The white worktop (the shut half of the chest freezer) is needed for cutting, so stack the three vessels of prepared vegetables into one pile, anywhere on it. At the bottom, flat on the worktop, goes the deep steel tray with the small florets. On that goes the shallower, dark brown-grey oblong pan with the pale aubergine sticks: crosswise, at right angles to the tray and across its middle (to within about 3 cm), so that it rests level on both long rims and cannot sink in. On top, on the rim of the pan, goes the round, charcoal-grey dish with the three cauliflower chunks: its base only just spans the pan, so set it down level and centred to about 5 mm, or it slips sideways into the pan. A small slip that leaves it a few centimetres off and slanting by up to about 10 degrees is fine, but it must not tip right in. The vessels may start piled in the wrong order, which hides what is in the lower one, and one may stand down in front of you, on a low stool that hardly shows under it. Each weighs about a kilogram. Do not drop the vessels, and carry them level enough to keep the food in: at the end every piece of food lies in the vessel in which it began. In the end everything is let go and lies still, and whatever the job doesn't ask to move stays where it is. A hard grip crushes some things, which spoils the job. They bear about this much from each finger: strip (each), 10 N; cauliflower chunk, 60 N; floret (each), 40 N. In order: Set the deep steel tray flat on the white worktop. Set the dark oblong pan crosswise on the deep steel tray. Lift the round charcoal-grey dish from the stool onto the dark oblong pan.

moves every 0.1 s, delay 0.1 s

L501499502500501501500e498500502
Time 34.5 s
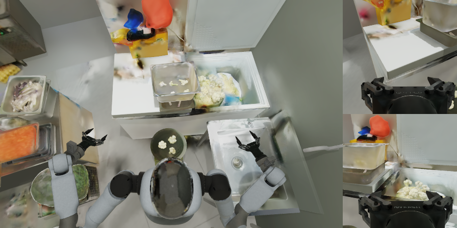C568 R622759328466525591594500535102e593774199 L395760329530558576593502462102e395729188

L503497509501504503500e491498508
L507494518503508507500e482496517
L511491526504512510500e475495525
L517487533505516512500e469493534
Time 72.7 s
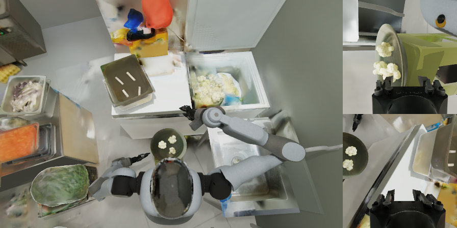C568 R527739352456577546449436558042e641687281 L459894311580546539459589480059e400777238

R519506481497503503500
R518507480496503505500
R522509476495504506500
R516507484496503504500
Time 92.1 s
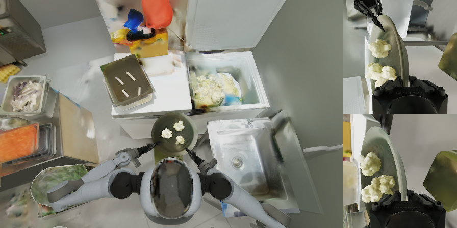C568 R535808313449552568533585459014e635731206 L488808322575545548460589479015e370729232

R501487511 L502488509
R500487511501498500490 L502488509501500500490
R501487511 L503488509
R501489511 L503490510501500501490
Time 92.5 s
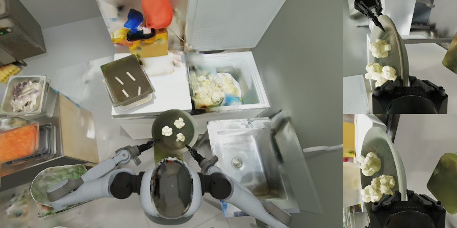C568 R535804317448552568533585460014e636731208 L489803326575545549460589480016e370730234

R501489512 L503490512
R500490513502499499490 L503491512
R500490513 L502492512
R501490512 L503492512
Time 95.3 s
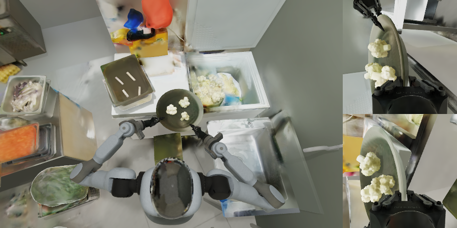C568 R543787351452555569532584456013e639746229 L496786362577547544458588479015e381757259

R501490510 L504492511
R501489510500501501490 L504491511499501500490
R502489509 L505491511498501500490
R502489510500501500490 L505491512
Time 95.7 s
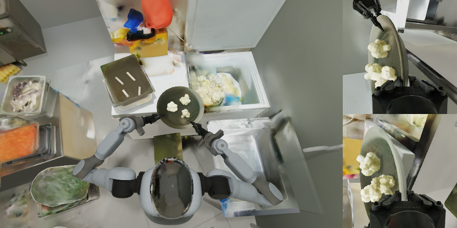C568 R543784355452555569531584455013e639748233 L497783367577548542457588479015e383759264

R502489510 L505491512499501499490
R501489510499501501490 L504491511
R501488508e496509508 L504490510499502499490
R501487507500501500490 L504488509
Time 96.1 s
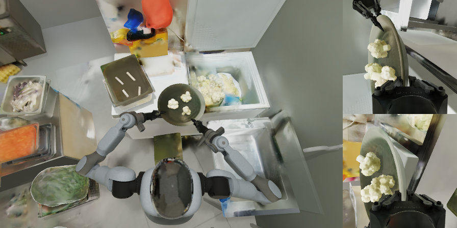C568 R544780358454556568530583453013e639750237 L498780371578548540457588479015e385760270

R501485507 L504487509
R501485507501501500490 L504486509499501499490
R501486506 L504487508
R501485506500501501490 L504486508499501500490
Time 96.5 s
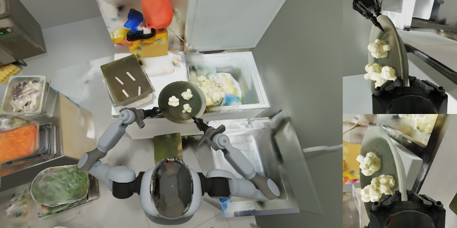C568 R545775361455556569530583453013e638752240 L499775374579548539457588480015e386760275

R501485506e493513508 L504487508
R500484506501501500490e492515508 L504486508500501499490
R499484505 L502486507
R499483504501501500490 L502485506500501499490
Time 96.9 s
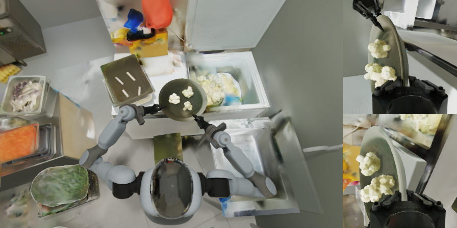C568 R546770363456556570529583452013e636755243 L500770377579548537457588480015e388759280

R499483504 L502485506
R499484504501501501490e493512510 L502485506499501500490e501493512
R499484504e491515510 L502485506e501492513
R498483504 L502485505500501499490
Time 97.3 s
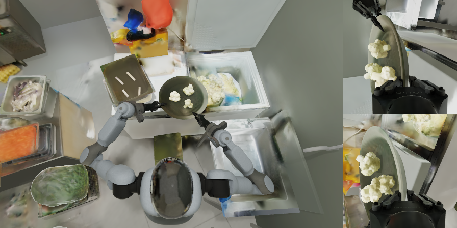C568 R546765364457556571528583451013e635757247 L500764379580548536456588481015e388757283

R498483504501501500490 L501485505
R497483503 L500485504
R496483503e491513514 L500484504
R496483503e488515515 L500484504500501500490
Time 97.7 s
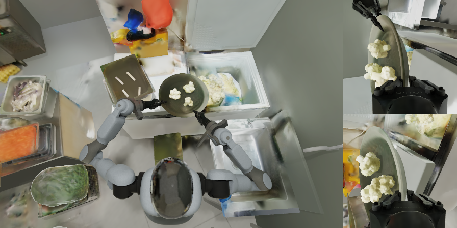C568 R545759365458557571528582451013e634759253 L500759381580548536456588481014e388755287

R496482504502500501490 L500483505
R497482504 L500483505
R497484503501501501490 L500485504499501499490
R495484503 L499486504
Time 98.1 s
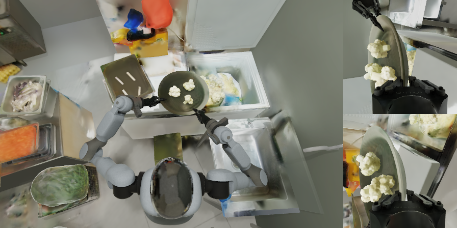C568 R544753367458556572527583451013e631762259 L499753382580548535455588483014e389753290

R494484504 L497485504
R494483504 L496485504
R493483504 L496485504
R493484504 L496485504
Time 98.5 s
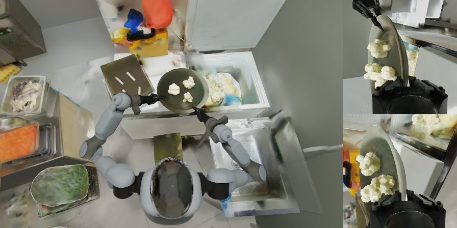C568 R542747368459556572527583451013e631761267 L497747384581548535456588483014e388750292

R493484505 L495485504e497490505
R493485504 L495486504500500499490e497490504
R491486505 L494487504
R490487506e501490518 L493488505
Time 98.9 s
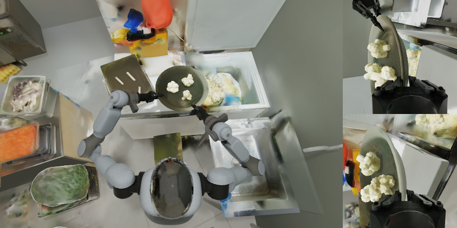C568 R540743369459556572527583452013e630759273 L495742385581547535456588483014e388747294

R489487506e502488517 L492487505
R489487505502499501490 L492487504
R489487505 L491487504
R489487506 L491487504
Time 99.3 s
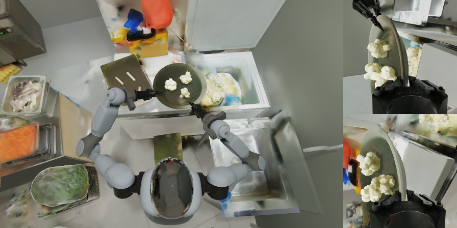C568 R536739371458555573527584453013e630755280 L491738387581548535456588483014e387745294

R490486507e499487520 L492487505
R489488507500499500490e500485518 L491489505500499499490
R489490508 L490490504
R487491508500499501490 L489491504499498499490
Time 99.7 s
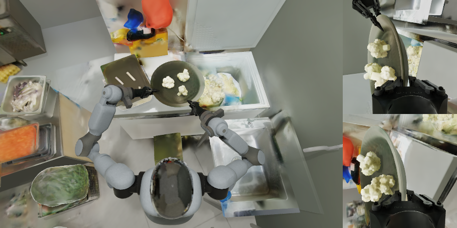C568 R532735373458555572528583453013e629752288 L487735388581547536456588483014e386743295

R487491508 L488491505
R487491508500498501490e496491516 L489490505
R487491508e497489515 L489490505e494490498
R488490508 L489490504500499499490e493489497
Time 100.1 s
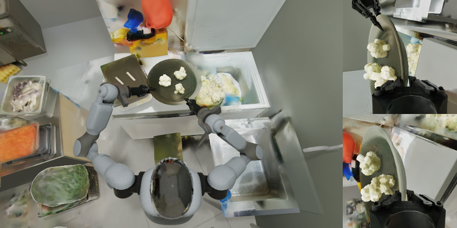C568 R527732376457555571529583453013e626749295 L482732390580548537456588482014e384740294

R487492508501499501490 L488492504500498499490
R487493508500498501490 L488493504
R486494509e494492514 L487493504499498499490
R486493509500498501490e494491514 L487493504499498498490
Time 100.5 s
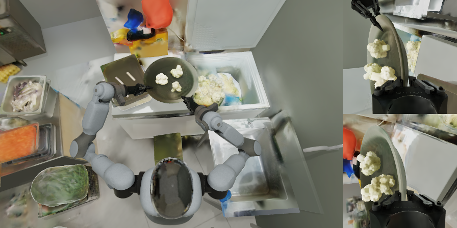C568 R522731378455556570530583453013e623747299 L477731392579548538456588481014e382738292

R486493508 L487492504499498498490
R486494508500498501490 L487493504499498499490
R486493508 L487493504
R486494508500498500490 L487493503500498499490
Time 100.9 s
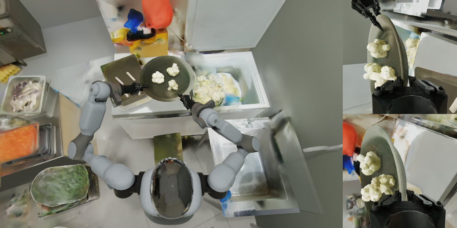C568 R517729380453556569531583454013e620745304 L471729393578548540456588480014e380736290

R485495508 L486494503499497498490e493492492
R485496508500498501490e493494510 L486495503499497498490e493492492
R486497508500498501490e494494509 L487495503
R486496508500498501490 L487494503500498499490
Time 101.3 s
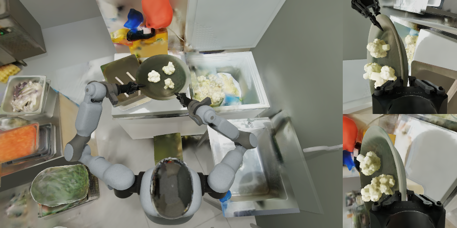C568 R512729382452556567532583454013e617743308 L465729394577548542457588478014e378734287

R485495508501497501490 L486494503500497498490
R485495508 L486494503499497498490
R485496508500498501490 L487495502499497498490
R485496508500497501490 L486494502500497498490
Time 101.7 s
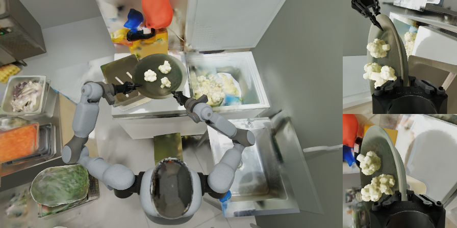C568 R506728385449556566534583455013e614743312 L460729395575548545458588476014e376733285

R485496508 L486495502
R485496507500498501490 L486495501500498499490
R484496508500497501490 L486494502499497498490
R485496508500497501490 L486495502499497498490
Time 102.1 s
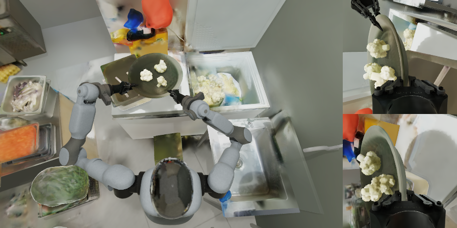C568 R500728387446557563536583456013e609742315 L453729395573549548459587474013e374731281

R485497508500497500490 L487495502500497498490
R485496508 L486495501500497498490
R484497507500497501490 L486495500500497498490
R484498507500497501490 L486495500500497499490
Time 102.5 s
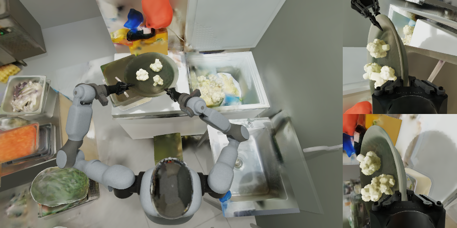C568 R495728389445557561538582458013e606742318 L448729395572548550460588472013e373730278

R485497507500497501490 L487495500500497499490
R485497507501497501490 L487495501500497498490
R485498507500497501490 L487496500500497498490
R484497507 L486495500500497498490
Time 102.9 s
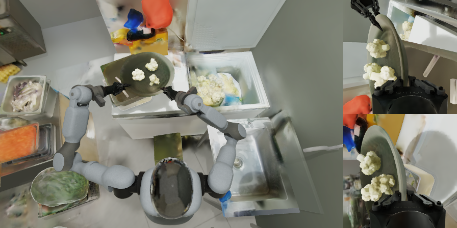C568 R489729391442557558540582459013e602742320 L442730395569549553461587470013e371728274

R484497507500497501490 L486494500500496498490
R484497507500497501490 L487495500500496498490
R485498507500497501490 L487496500500497499490
R484498506500497501490 L487495500500497499490
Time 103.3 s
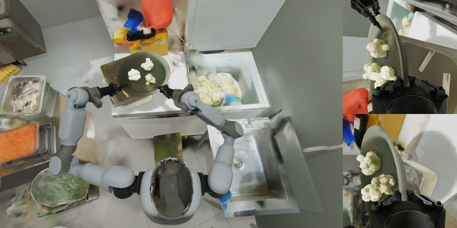C568 R484729393440557556541582460013e598741323 L436730395567549556463587468013e369725269

R484498506500497501490 L486495499500497498490
R484498506500496501490 L486496499500496498490
R484498506500497501490 L487495500500496498490
R485498506500497501490e485503505 L487494500501497499490e497494490
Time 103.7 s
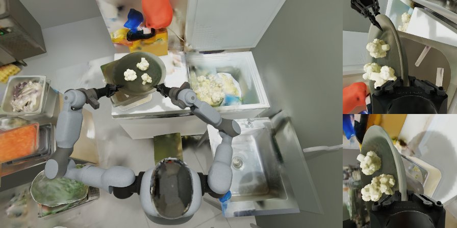C568 R478730394437557553543582462014e594741324 L430731394564549559465587466013e367721264

R484498506500497501490e485503505 L487494499501497499490
R484499506500497501490 L487495499501496499490
R484499506500496501490 L487496499500496499490
R484499505499496501490 L487496499500497499490
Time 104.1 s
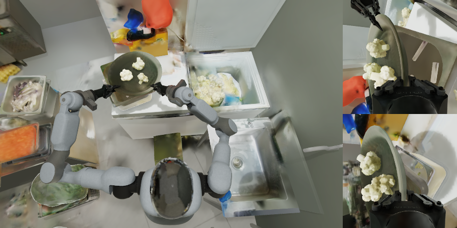C568 R472730396435557550545582465014e589741326 L425731394561549562466587464013e366715259

R484499505499497501490 L488495499501497498490
R485499505500497501490 L488495499501497498490
R489499503 L492495499
R491499503499498501490 L494495499500498499490
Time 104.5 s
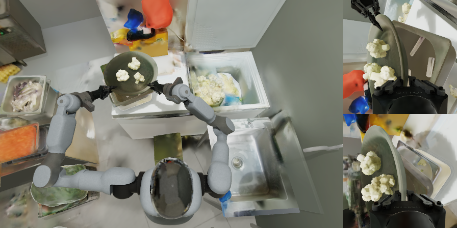C568 R468731398433557547546582467014e586741328 L420732393559549564468587463013e365708255

R490498504 L493494499
R490498504500498501490 L493494500501498499490
R490499503 L494495500501498499490
R491499503500498501490 L494495499500498499490
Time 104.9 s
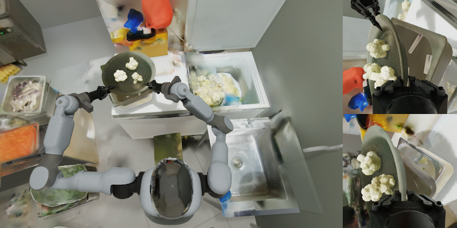C568 R464731399431557545547582468014e584740328 L417732393557549566469587463013e365704252

R491498503 L495495499
R492498503 L496494500501498499490
R493498503500499501490 L496494500e501489495
R493498502 L497494500
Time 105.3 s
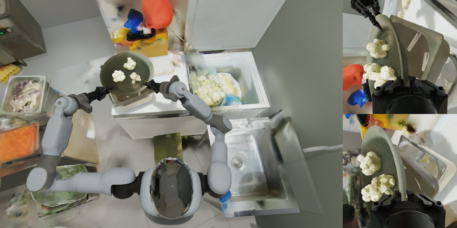C568 R462732399431557544548582469014e582740329 L414733392556549567470587462013e366700250

R493498502500498501490 L497495500500499499490
R493497502 L496493500
R493498502 L496494500501498499490
R493498503500499501490 L496494500
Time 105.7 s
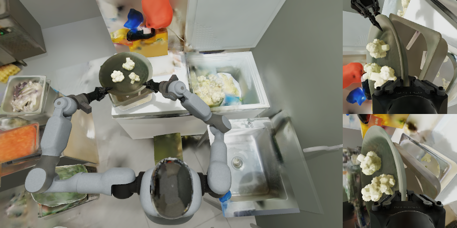C568 R460732400430557543548582469014e581739329 L413733392555549568470587461013e366698249

R493497503 L497493500
R493497502500499501490 L497493500501499499490
R493497502500498501490 L496492500
R493497502 L496493500501499499490
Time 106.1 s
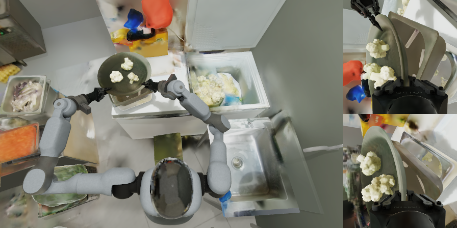C568 R458732400429557541549582470014e580739330 L411734392554549569471587460013e366696248

R494497502 L497492501
R496496502 L499492501
R497496501 L500491501
R497496501 L500491501
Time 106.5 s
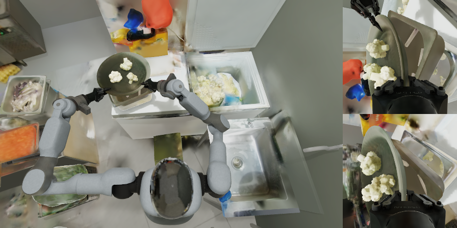C568 R457733400429557541549582471014e579739330 L410734391553549569472587460013e366694247

R497497501 L500492501
R497497501 L500492501
R497497501 L500492501
R498496501 L500492501
R498496501 L501492501
R497496501 L501491501
R497496501 L500492501
R498497501 L500492501
R498497501 L501492501
R498496501 L501492501
R497498500 L500493501
R497500500499500502490 L500494500
R497501500 L500495500501499500490
R497502500 L500495500
R498502500 L501495501
R498503499 L501496501
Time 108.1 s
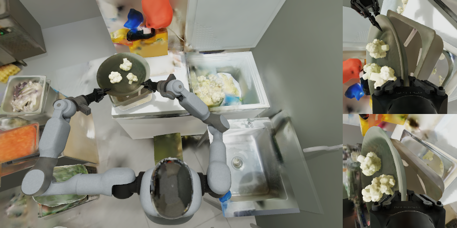C568 R457734400429557540549582470014e579740330 L410735391552549569472587460013e367694247

R498503499 L501496501
R498502499 L500495501
R498502499e496508497 L500495501
R498503500e496509497 L501496501e499505501
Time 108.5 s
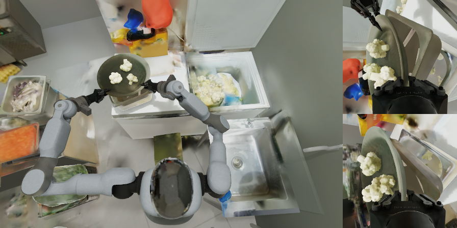C568 R457735400428557541548582470014e579741329 L410737391552549569472587460013e367694247

R498501499 L501495501e499505501
L501493502
R499498500 L501492502
R498499500 L501492502
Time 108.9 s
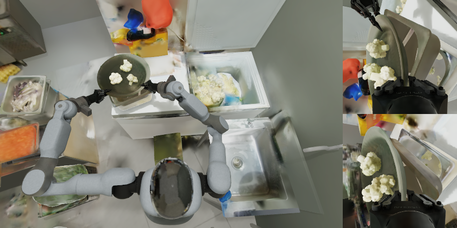C568 R457736400428557540548582470014e578742329 L410737391553549569471587460013e366695247

R498499500 L501492502
R498498500 L501492502
R498498500 L501492502
R498498500 L501492502
R498498500 L501492502
R498498500 L501492502
R498498500 L501492502
R498498500 L501492502
R498498500 L501492502
R498498500 L501492502501501500514
R498498500 L501492501501501500511
R498498500 L500493501501500500508
L494500501
L493500500
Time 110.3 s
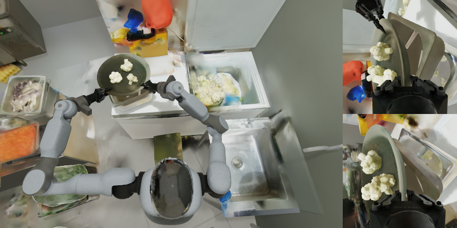C568 R456736400428557540548582470013e578743329 L412735391554548569472588462023e366695247

L493500498
R501499500500500501514 L491498495
R502499501500500501512 L491496493
R502502500500500500508 L491495492
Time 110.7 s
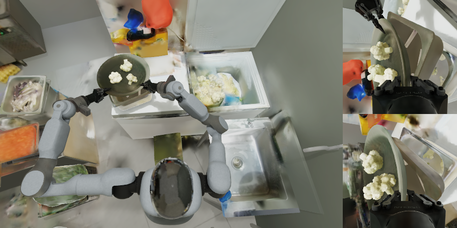C568 R456734400427555540546584471023e578743329 L410734389553548569472588461023e367692245

R503507501 L491494492
R504505500 L491494491
R505503499 L491494491
R507499498 L491494491e502496491
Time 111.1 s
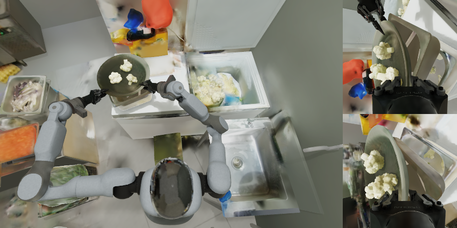C568 R456734400427555540547583471024e578743329 L407731386553548570472588461023e368688241

R509498496 L490495491e501497492
R511496496 L490496491
R511495495 L489497491
R512495495 L489496491499499501537
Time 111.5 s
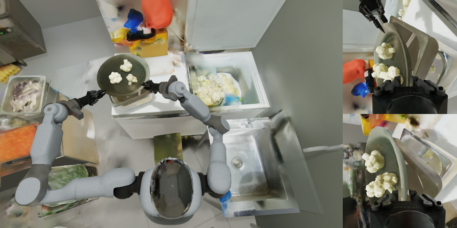C568 R460732398427555540547583471024e581743328 L405728382554548570472588462023e369685238

R512494495 L489496491499499501537
R512494496 L490495491499500501526
R511494496 L490495492499499500509e500503493
R511494495 L490494494e500505494
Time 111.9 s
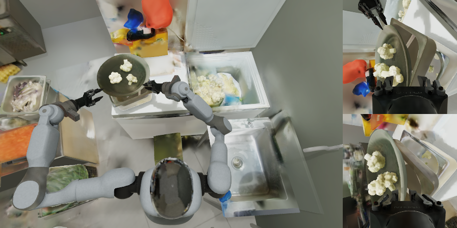C568 R464729395427555540547583471024e584742328 L402724378554548570472588461060e370683235

R512494495 L492494495
R510495496499501500535 L494497497
R508497497499501500535 L494500498
R507498497500500499525 L496500498
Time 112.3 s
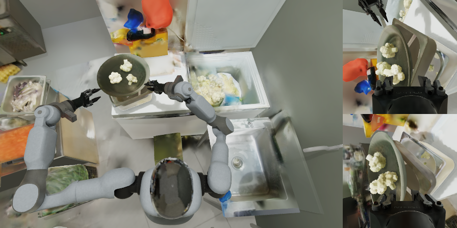C568 R467726394427555540547583470052e586742327 L401722377554548570472588461060e370684233

R506499499500500499507 L495501498e497510499
R505498499 L496502499e496513500
R505498498 L497503501
R505498499 L497503500
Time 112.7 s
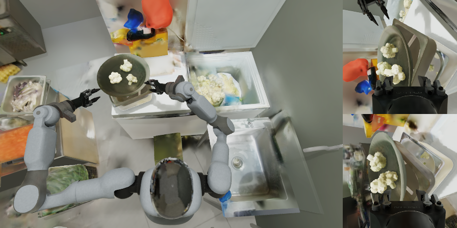C568 R468725393427556540547583471059e587741327 L401721377554548570472588461060e370687233

R505498499 L497504500
R505499499 L497504500
R504499500 L497503500e497509501
R503499500 L498502500e497511502
